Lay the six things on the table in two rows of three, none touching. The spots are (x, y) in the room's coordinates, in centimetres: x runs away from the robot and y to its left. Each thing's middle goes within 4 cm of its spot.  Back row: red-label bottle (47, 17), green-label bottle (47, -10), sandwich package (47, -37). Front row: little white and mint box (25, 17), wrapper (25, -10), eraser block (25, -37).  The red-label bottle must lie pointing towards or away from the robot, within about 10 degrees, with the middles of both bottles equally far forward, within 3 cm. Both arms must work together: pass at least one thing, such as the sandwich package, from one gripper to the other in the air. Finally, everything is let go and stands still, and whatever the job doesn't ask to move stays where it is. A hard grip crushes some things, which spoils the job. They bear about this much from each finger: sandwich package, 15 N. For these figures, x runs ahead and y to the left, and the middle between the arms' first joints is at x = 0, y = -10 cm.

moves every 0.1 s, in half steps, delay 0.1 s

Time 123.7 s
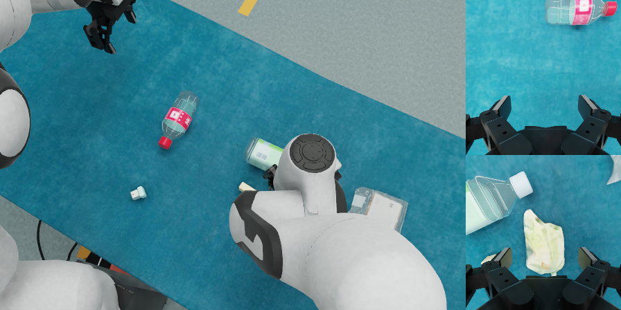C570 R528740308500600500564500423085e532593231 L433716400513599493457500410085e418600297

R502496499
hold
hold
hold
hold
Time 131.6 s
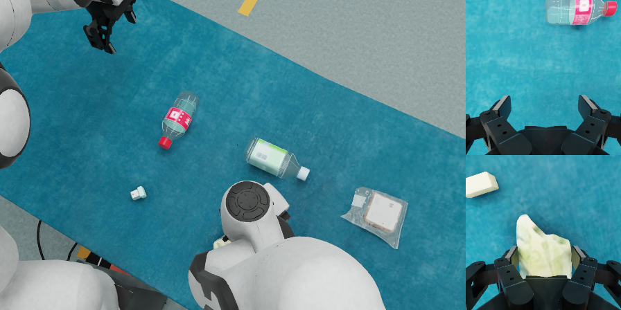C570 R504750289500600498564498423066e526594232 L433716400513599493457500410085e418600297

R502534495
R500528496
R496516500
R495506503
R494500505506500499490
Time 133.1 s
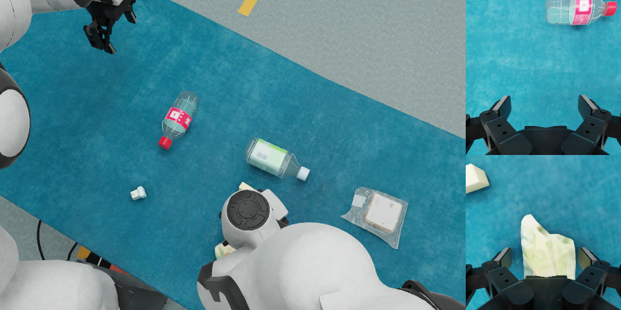C570 R503754289498600499563500422085e526595235 L433716400513599493457500410085e418600297

R519356533488474508500
R529372555488470508488
R528400571489470510488
R526434574487472511492
R523468578485476510500
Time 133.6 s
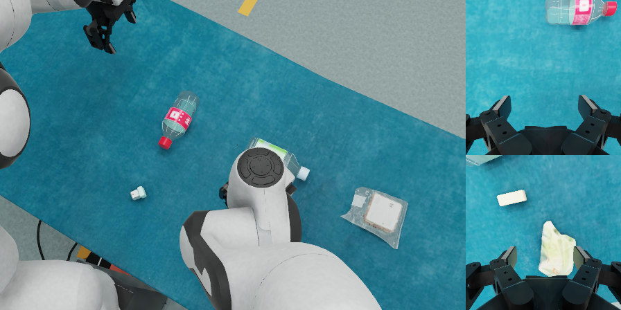C570 R505734300495600494573500431073e526591223 L433716400513599493457500410085e418600297

R521488583483480511500
R517500585485480510500
R514508564486484507500
R512512556487484506500
R511514546487482506500
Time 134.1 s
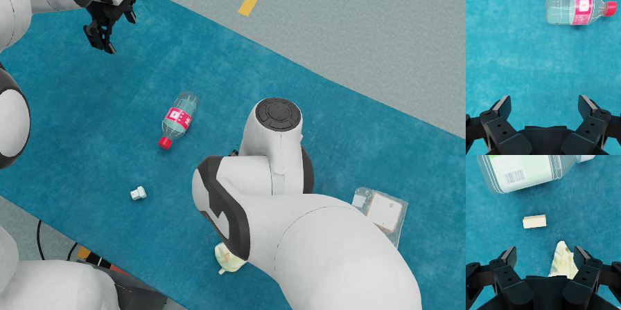C570 R508732314491599489577500437073e529594232 L433716400513599493457500410085e418600297

R511510544487482506500
R511508539489484505500
R510502529491486504500
R508506516491486504500
R507508505491486504500
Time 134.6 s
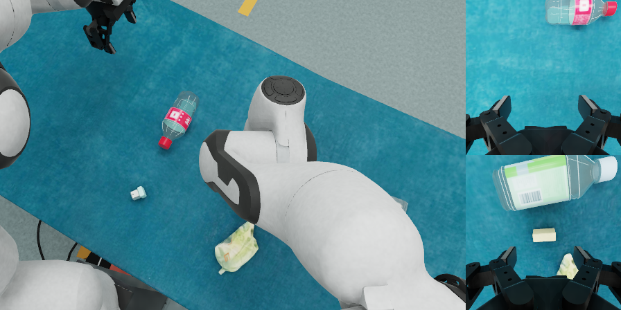C570 R509735321489598485581500441073e531598241 L433716400513599493457500410085e418600297

R507510501493486504500
R506512499493488504500
R506512499493488504500
R506510499493488504500
R508504498495488503500
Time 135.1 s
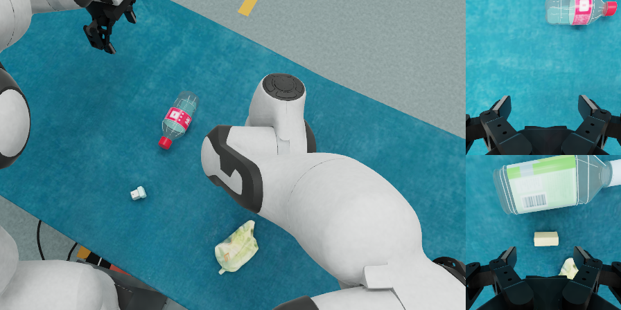C570 R508739322488598482583500444073e532600245 L433716400513599493457500410085e418600297

R508498498495490503500
R508494498496492502500
R508490498496492502500
R509490496496492502500
R509490496496492502500
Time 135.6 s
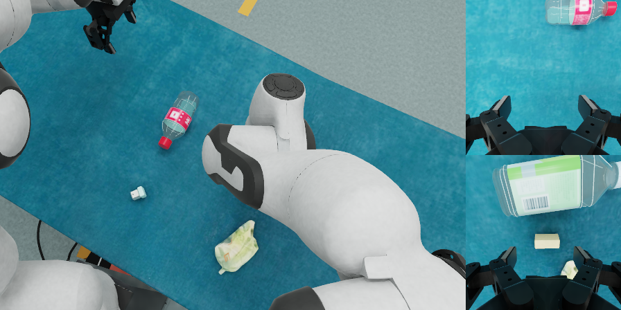C570 R508740322487597481584500445073e533601246 L433716400513599493457500410085e418600297

R507490496496494502500
R504492496
R501494497
R496496497
R495498498
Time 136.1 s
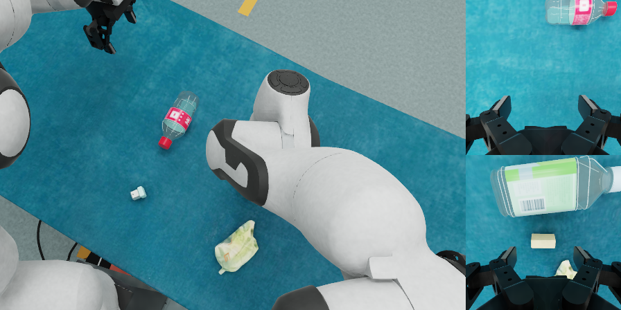C570 R510739322487597479585500447073e533601246 L433716400513599493457500410085e418600297

R496498497
hold
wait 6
R496528493
R491558487500502500500
R491562487
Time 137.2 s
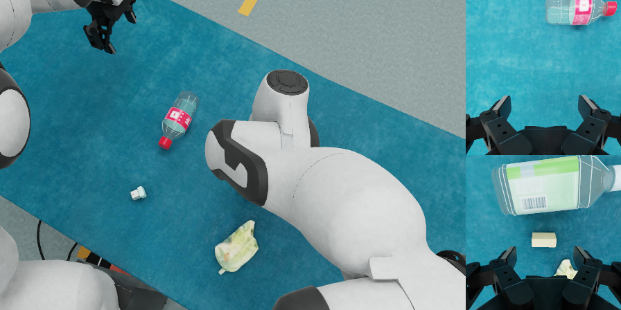C570 R509740321487597478585500448073e534601247 L433716400513599493457500410085e418600297

R489568492
R487562497
R487556502504504498500
R487552502504504498500
R488540504505504497500
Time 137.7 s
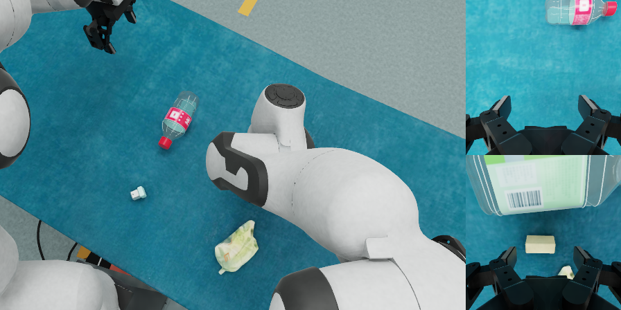C570 R509748318487596477585499448073e534604251 L433716400513599493457500410085e418600297

R491530504505504497500
R493522508505504497500
R495516507504504498500
R495516507504504498500
R496514506
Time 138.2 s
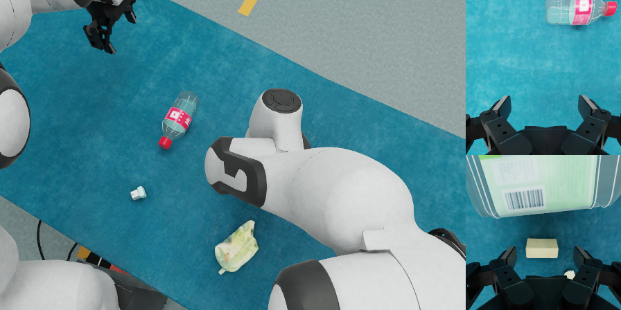C570 R508750319487597478585500447073e534605252 L433716400513599493457500410085e418600297

R499514503502502499460
R501510502502502499460
R503504501500500500460
R503500501500500500466
R503490501500500500476
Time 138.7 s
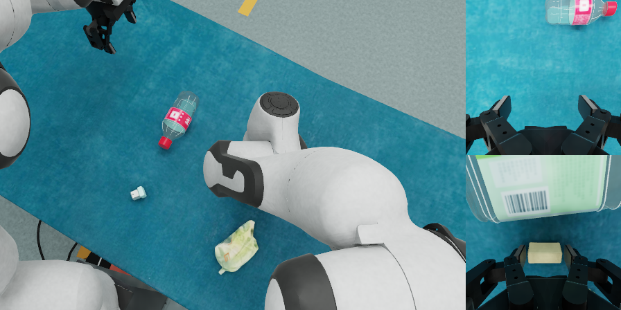C570 R507753319487597479584500446040e534606253 L433716400513599493457500410085e418600297

R501484502500500500486
R500466500500500500486
R500446500500500500486
R500434500
R500426496
R497438490
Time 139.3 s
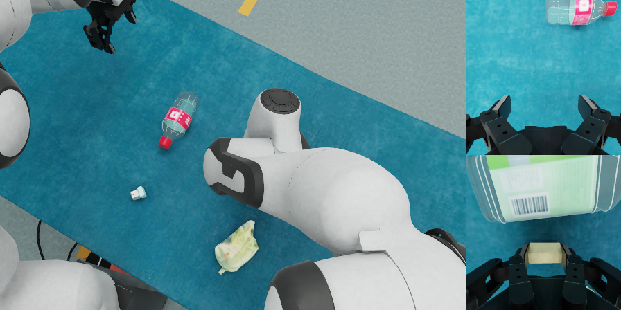C570 R508747321488598481584500446040e533604251 L433716400513599493457500410085e418600297

R494456487
R492472484
R491482482495502503490
R491484482495502503490
R491484482496502504490
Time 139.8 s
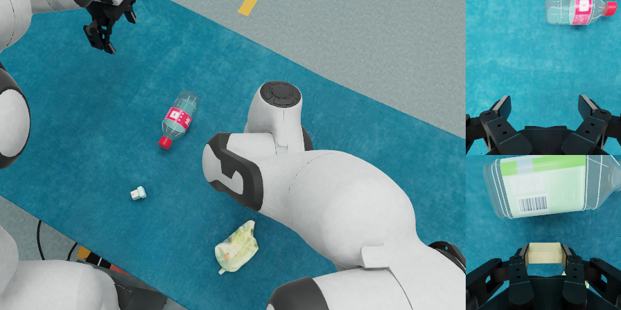C570 R508744321489597481584499446040e533602248 L433716400513599493457500410085e418600297

R493484486
R497486490
R502490495
R505496497
R504500500
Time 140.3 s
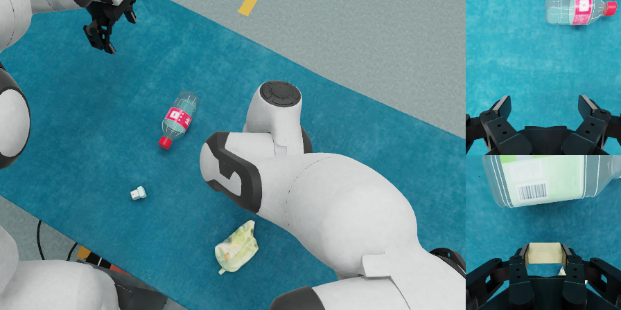C570 R507742319487597480584500445040e533601246 L433716400513599493457500410085e418600297

R503504501
R499504503
R499504503
R497504504
R497504504
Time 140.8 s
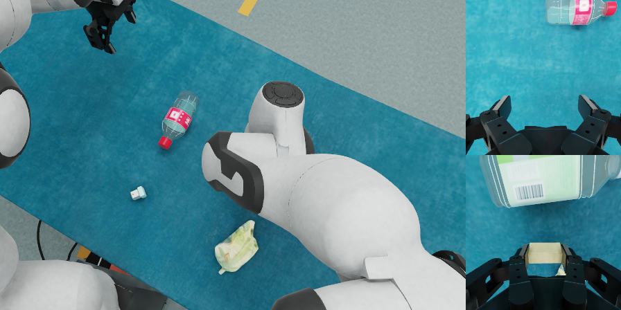C570 R508742319487597480584500446040e533601246 L433716400513599493457500410085e418600297

R497504504
R499504503
R499504503
R499504503
R499504503
R499504503
R500502504
R500502504
R500500504
R499500507
R519478484500504500490
R540454463500508500490
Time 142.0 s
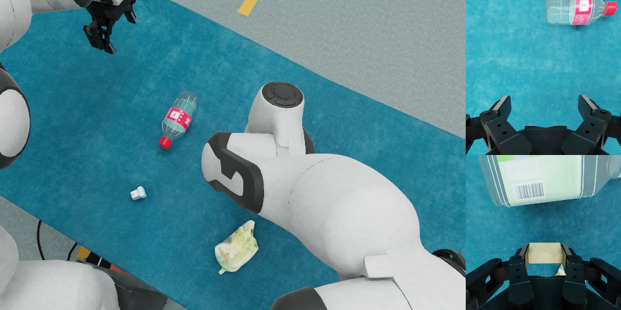C570 R508742319487597480584500446040e533600245 L433716400513599493457500410085e418600297

R559452439500510500490
R576452418499508498490
R577458404498508496490
R575466398498506496490
R574474397500504496490
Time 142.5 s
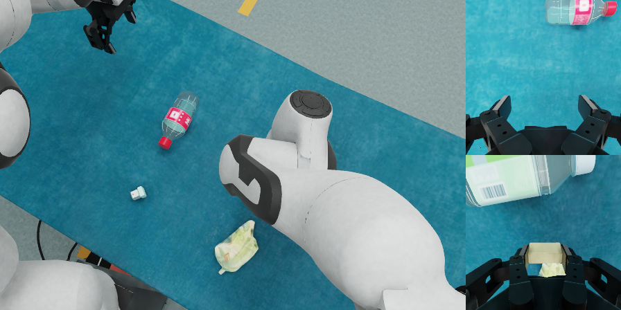C570 R518737310484597480581501441040e534596237 L433716400513599493457500410085e418600297

R573478399500504496490
R574482401500504496490
R574484406501506497490
R573486408503506496490
R573486408503506496490
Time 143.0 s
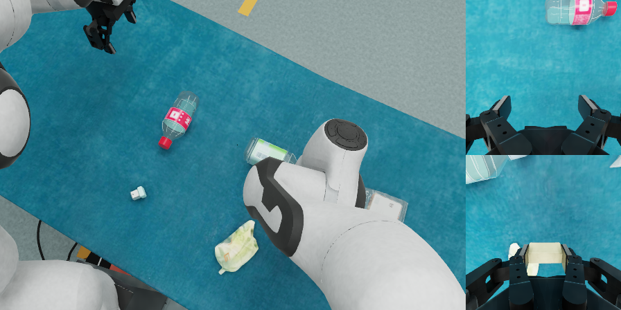C570 R531736296484596479579500438040e533592226 L433716400513599493457500410085e418600297

R573488408503506496490
R570488412503506496490
R570490412504506496490
R570492412504506496490
R570492412504506496490
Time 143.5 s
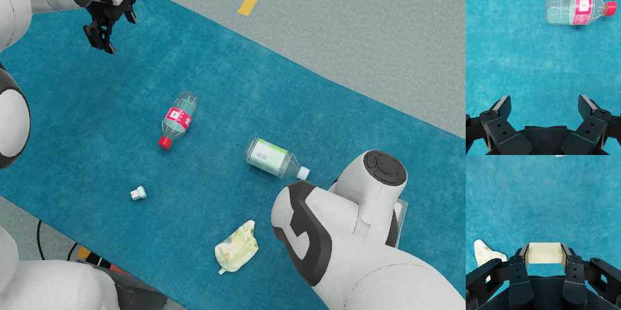C570 R543736282483596480576500435040e533590217 L433716400513599493457500410085e418600297

R570498412504506496490
R572502411504504496490
R570506412502504495490
R568520415502504495490
R565534419502506495490
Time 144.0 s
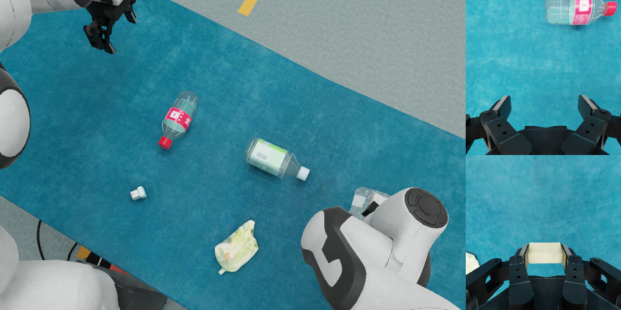C570 R557738268482597482573501431040e533589211 L433716400513599493457500410085e418600297

R557542425502506495490
R539550443501506497490
R523554462
R511554477
R505552487
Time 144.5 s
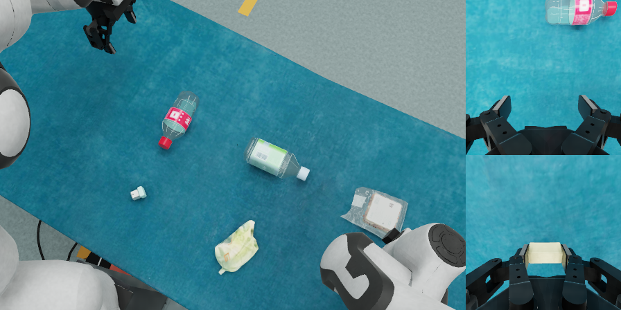C570 R563745261482597484570501429040e537589213 L433716400513599493457500410085e418600297

R504546489
R503538492
R502524495
R503514496
R504506498
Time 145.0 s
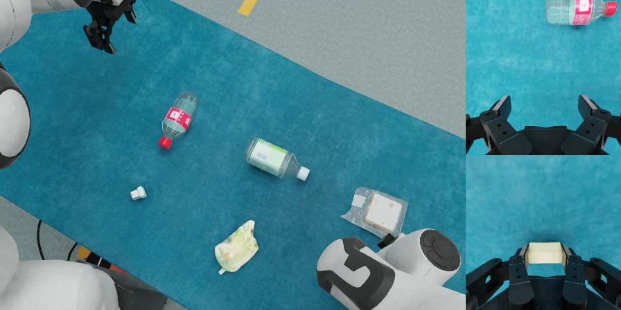C570 R563751259482597482570500429040e541591220 L433716400513599493457500410085e418600297

R504504500
hold
hold
R502504499499502498533
R501504497499500498533
R499502498500500500533
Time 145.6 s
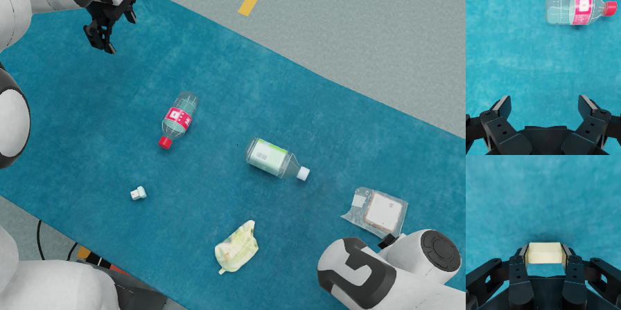C570 R563751260482597483570500429050e542591221 L433716400513599493457500410085e418600297

R497502499500500500524
R498462501500500500514
R498424501500500500505
R496382500500500500512
R497350499501500497512
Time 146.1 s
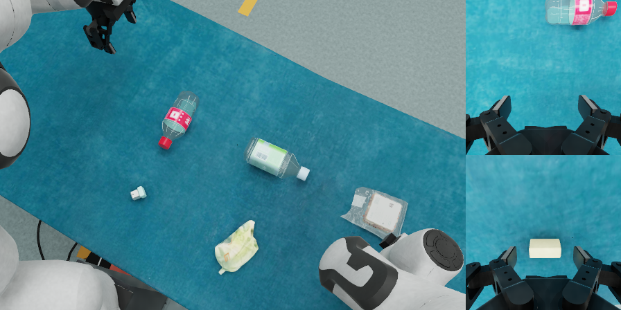C570 R564745260481597482571501429081e537590213 L433716400513599493457500410085e418600297

R497342495500500496509
R496348488
R497392484500504496500
R497434479497504495500
R497468479496504496500
